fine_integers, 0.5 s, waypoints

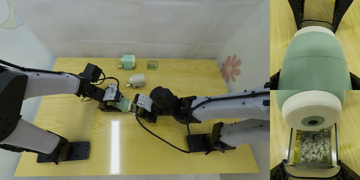R 160 -12 19, 24 63 -74, 94 -35 1, 55. L 186 76 43, -20 -79 -58, -97 25 0, 62. Camera -36 39 609, 46 -5 -89, -6 -100 3
16005,-1207,1945,-21287,-14915,-8419,5460,18558,7608,4301,14080,-18081,7181,6248

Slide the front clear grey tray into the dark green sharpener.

16260,446,2206,-21090,-14719,-8565,4826,18587,7723,4099,14188,-18127,7094,5545
